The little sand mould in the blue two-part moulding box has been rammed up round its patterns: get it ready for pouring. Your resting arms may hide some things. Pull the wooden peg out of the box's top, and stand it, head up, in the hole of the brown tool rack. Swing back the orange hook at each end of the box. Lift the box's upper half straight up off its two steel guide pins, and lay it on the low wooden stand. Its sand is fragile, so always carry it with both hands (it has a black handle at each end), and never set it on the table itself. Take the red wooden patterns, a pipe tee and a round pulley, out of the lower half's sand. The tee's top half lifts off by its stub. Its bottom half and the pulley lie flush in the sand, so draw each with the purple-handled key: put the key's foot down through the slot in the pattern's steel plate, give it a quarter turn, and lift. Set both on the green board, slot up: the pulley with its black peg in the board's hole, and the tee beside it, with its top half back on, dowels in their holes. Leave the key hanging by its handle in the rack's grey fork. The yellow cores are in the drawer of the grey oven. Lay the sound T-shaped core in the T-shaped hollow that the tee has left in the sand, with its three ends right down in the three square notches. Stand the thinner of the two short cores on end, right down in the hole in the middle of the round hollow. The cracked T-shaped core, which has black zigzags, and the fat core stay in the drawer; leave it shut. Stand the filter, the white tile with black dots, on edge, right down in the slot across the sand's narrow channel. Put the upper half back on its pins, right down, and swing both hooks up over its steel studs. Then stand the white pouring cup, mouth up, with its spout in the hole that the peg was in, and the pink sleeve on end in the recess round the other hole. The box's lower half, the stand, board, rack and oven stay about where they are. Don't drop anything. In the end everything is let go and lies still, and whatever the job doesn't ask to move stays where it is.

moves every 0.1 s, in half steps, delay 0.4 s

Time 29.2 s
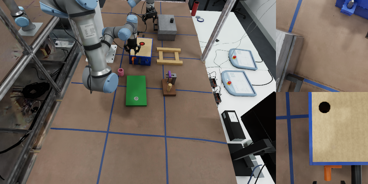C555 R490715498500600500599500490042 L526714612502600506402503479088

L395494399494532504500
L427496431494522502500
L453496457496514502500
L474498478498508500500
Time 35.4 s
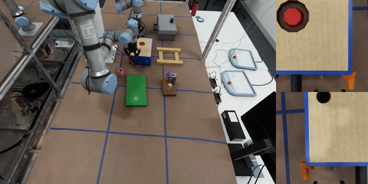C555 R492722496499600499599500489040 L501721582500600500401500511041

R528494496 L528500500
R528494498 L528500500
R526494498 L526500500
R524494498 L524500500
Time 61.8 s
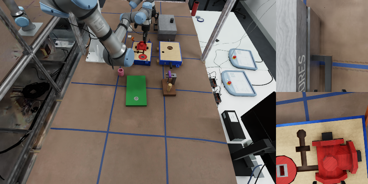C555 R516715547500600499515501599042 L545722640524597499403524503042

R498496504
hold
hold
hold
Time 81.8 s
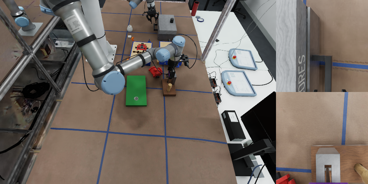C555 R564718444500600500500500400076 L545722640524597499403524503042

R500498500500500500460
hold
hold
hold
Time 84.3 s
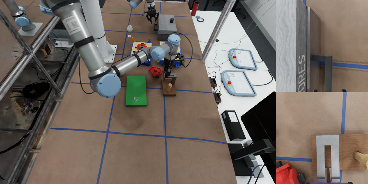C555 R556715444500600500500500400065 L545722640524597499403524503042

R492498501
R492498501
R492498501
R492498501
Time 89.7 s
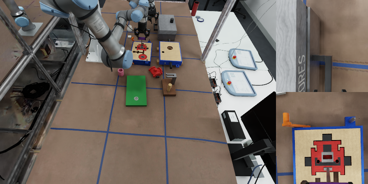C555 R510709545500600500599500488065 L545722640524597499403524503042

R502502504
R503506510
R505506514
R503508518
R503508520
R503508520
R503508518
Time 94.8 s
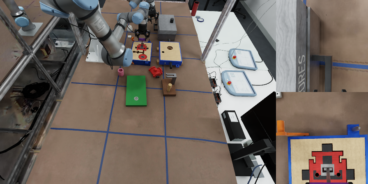C555 R511717551500600500599500488065 L545722640524597499403524503042

R500500498500340500490
R500500500500326500490
R498498500500318502490
R498498502500314502490
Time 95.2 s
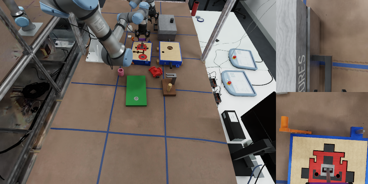C555 R511717551500600500599500510065 L545722640524597499403524503042

R498496504500310502490
R500496504500350500490
R500496504500390500490
R500496502500430500490
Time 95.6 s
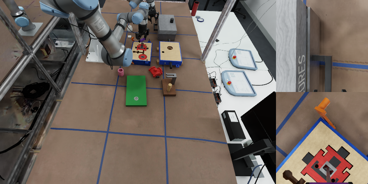C555 R511717550500600499570500572065 L545722640524597499403524503042

R500496502500462500490
R500496502500482500490
R500496502500492500490
R500496502
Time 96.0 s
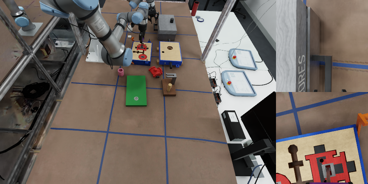C555 R511717550500600499520501598065 L545722640524597499403524503042

R500496502
R500496502
hold
hold
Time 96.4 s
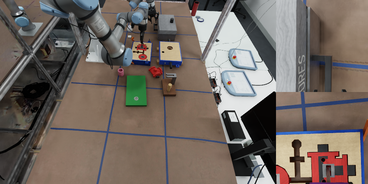C555 R511717550500600499512501599065 L545722640524597499403524503042

hold
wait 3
R500496500
R500490500
R500486500
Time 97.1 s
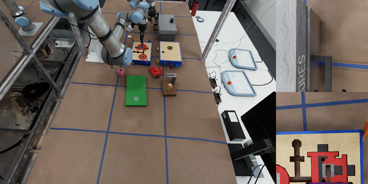C555 R511717551500600499512501599065 L545722640524597499403524503042

R500482500
R502474500
R502466500
R502458500
R502454500
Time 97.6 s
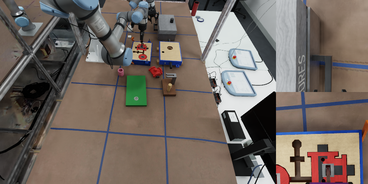C555 R511716551500600499512501599065 L545722640524597499403524503042

R502450500
R502450500
R500450498
R500454498
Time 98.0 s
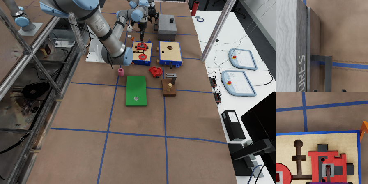C555 R511712551500600499512501599065 L545722640524597499403524503042

R500466498
R502478500
R502486500
R502492500
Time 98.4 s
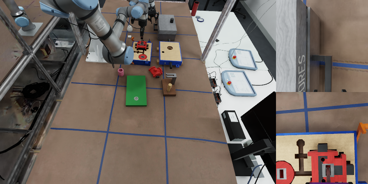C555 R511706551500600499512501599065 L545722640524597499403524503042

R502496500
hold
hold
hold
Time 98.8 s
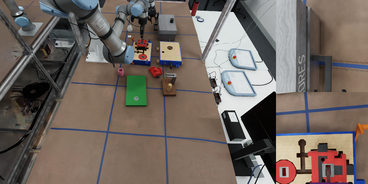C555 R511703551500600499512501599065 L545722640524597499403524503042

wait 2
R510498471500502500490
R537490401502512500490
R565472303504524498490
R581452210508534495490
R565454247506530496490
R551434216508534495490
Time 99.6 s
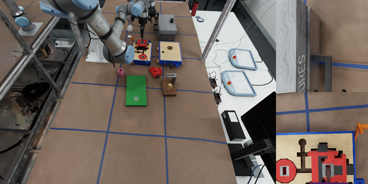C555 R512702549500600500512500599065 L545722640524597499403524503042

R530448293506526498490
R518438288506526498490
R506444323506522498490
R501458368504516498490
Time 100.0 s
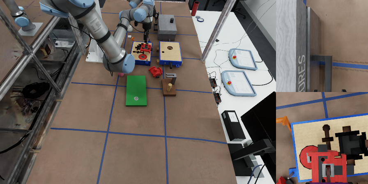C555 R521697519502600502524497597065 L545722640524597499403524503042

R498472414504512498490
R497486452502506500490
R498494474
R499498488
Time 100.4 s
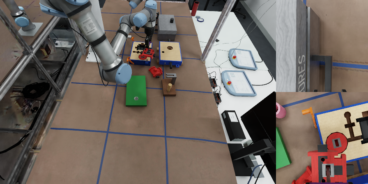C555 R524690496503600505534495594065 L545722640524597499403524503042

R499500492
R500502496
hold
hold
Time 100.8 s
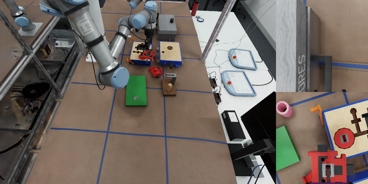C555 R523688490503600505536494593065 L545722640524597499403524503042

R495510488
R483534451498504500490
R461564396496506502490
R435592340494510504490
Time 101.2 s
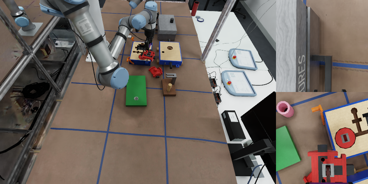C555 R523688489503600505536494593065 L545722640524597499403524503042

R408606292492512505490
R420584327494510504490
R405578314494510504490
R399564316494510504490
R396552323494508504490
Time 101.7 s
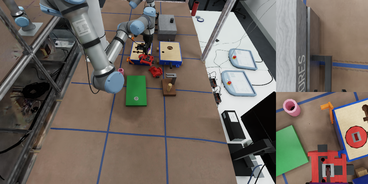C555 R518697475502600504539496592065 L545722640524597499403524503042

R410538352494508502490
R435522398496506502490
R460512441
R480506471
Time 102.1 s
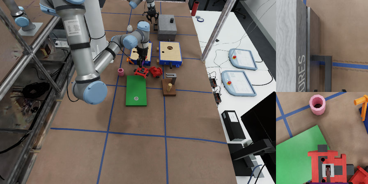C555 R507706452501600501543499590065 L545722640524597499403524503042

R491502487
R496502496
hold
hold
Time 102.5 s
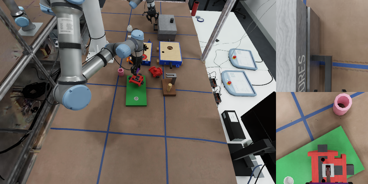C555 R500708440500600500545500589065 L545722640524597499403524503042

hold
hold
hold
R502504502
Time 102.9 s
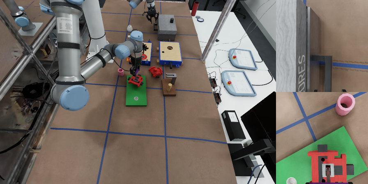C555 R499709440500600500545501589065 L545722640524597499403524503042

R502510502
R500516502
R500518502
R500518502
R500518500
R500516500
R500514500
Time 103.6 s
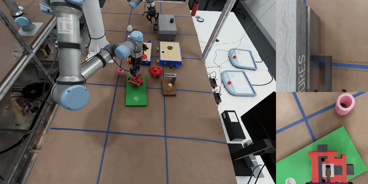C555 R499710440500600500545501589065 L545722640524597499403524503042

R500512498
R500512498
R500510498
R500510498
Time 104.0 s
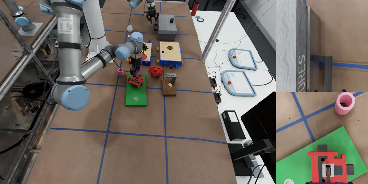C555 R499712440500600500545500589065 L545722640524597499403524503042

R498510496
R498510496
R498510496
R500510496
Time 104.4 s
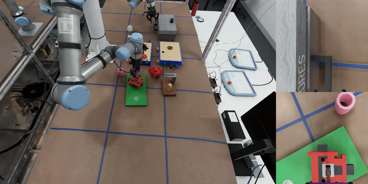C555 R499713441500600500545500589065 L545722640524597499403524503042

R500508496
R500508496
R500508496
R500510496
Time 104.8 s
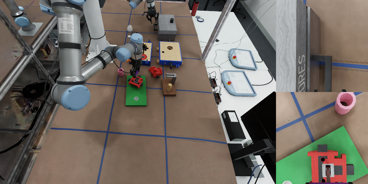C555 R499714441500600500545500589065 L545722640524597499403524503042

R500508496
R498508498
R498506498
R498504498500544500490
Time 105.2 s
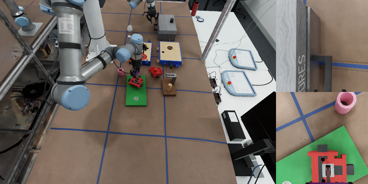C555 R499715441500600500545500589065 L545722640524597499403524503042

R500502496500590500490
R500502496500632500490
R500502496500660500490
R500500496500674500490
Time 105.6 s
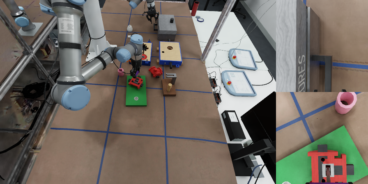C555 R499715441500600500546500589065 L545722640524597499403524503042

R500500496500682500490
R500500496500686500490
R500502496500690500490
R500502496500648500490
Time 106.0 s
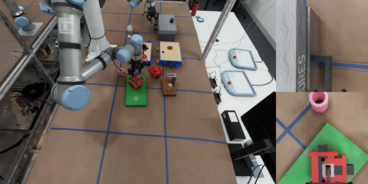C555 R499715441500600500586500551065 L545722640524597499403524503042

R500502498500608500490
R500502498500570500490
R500500498500538500490
R498500498500518502490
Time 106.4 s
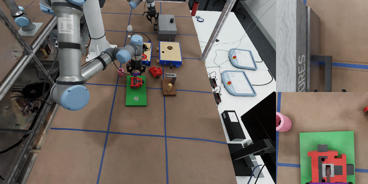C555 R499715441500600500599500483065 L545722640524597499403524503042

R498502498500508502490
hold
hold
hold
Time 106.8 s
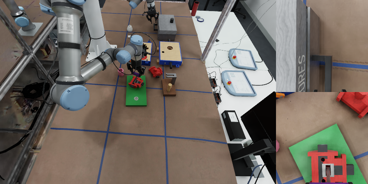C555 R499715441500600500590500456065 L545722640524597499403524503042

hold
hold
hold
hold
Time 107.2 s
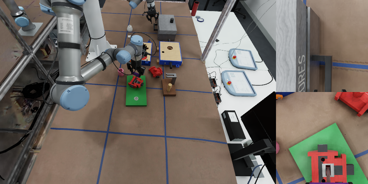C555 R499716441499600500589501455065 L545722640524597499403524503042

R500500500
R500502500
R500504500
R500504500
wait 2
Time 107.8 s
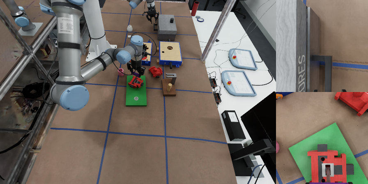C555 R499716440499600500589501455065 L545722640524597499403524503042

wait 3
R500500500498546500490
R500500500498590500490
R500500500498632500490
R500500500500660498490
R500500500500674498490
R500500500500682498490
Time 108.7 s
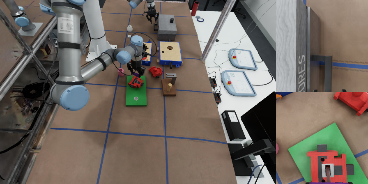C555 R499716440499600500585501447065 L545722640524597499403524503042

R500500500500688500490
R500500500500692500490
R500500500500652500490
R500500500500612500490
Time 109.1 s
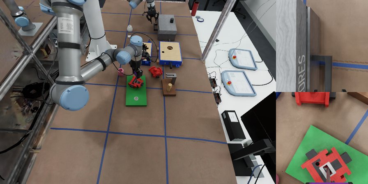C555 R499716441500600500536500407065 L545722640524597499403524503042

R500500500500572500490
R500500500500540500490
R500500500500520500490
R500500500500508500490
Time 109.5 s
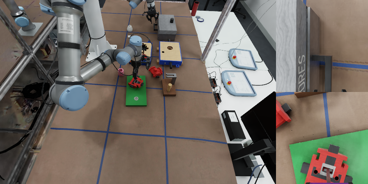C555 R499716441500600500470500404065 L545722640524597499403524503042

hold
hold
hold
hold
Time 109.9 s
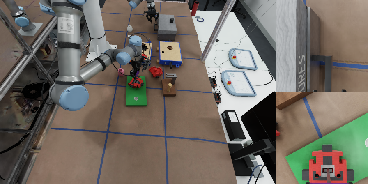C555 R499716441500600500455500411065 L545722640524597499403524503042

R498498502
R498500502
R498500502
R498492502
R498486500
R500478500
R500472500
R502464500
R502458502
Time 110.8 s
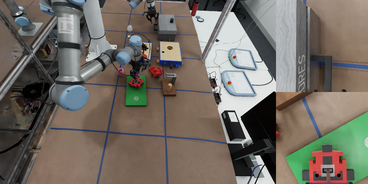C555 R499716441500600500454500411065 L545722640524597499403524503042

R502452502
R502462502
R500460502
R500458502
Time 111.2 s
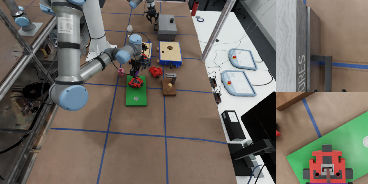C555 R499713440500600500454499411065 L545722640524597499403524503042

R500454502
R502450502
R502448502
R502460502
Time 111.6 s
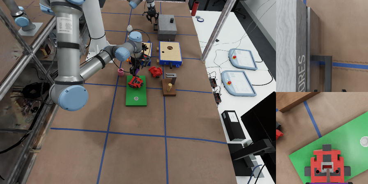C555 R499708440500600500454499411065 L545722640524597499403524503042

R502470502
R500482502
R500490502
R500492502
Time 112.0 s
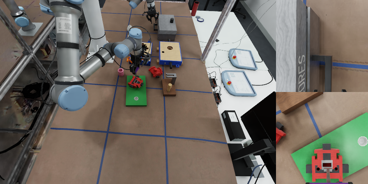C555 R499703440500600500454499411065 L545722640524597499403524503042

R500494502
R502496502
hold
hold
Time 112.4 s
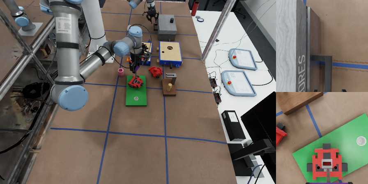C555 R499701440500600500454500411065 L545722640524597499403524503042

hold
hold
hold
R500502502500502500490
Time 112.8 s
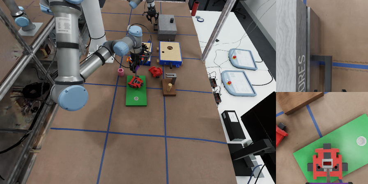C555 R499701441500600500455500411065 L545722640524597499403524503042

R505506512500508500490
R512512525498516500490
R521518543498524500490
R528524560498534500490
R535530580498542502490
R541532599498550502490
R544534617498558500490
R547534635498564500490
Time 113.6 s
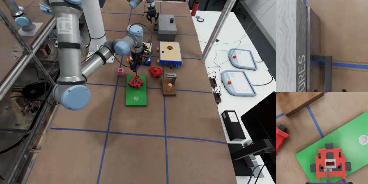C555 R501702444500600500448500414065 L545722640524597499403524503042

R546532649498570500490
R543528663500574500490
R540522674500576500490
R534516680500578500490
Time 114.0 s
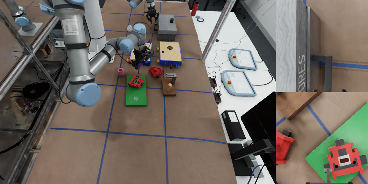C555 R506706457499600499431499428065 L545722640524597499403524503042

R529508684500576498490
R523502685500576498490
R516496679500572498490
R510490672500568498490
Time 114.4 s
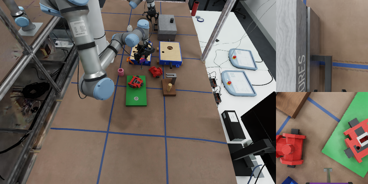C555 R511709476499600499412499452065 L545722640524597499403524503042

R505486660500562500490
R500484644500556500490
R498484624500548500490
R497484600500538500490
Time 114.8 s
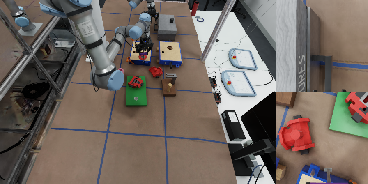C555 R514709498499600500402499482065 L545722640524597499403524503042

R497488572500528500490
R497492546500518500490
R498496526500510500490
R497498514
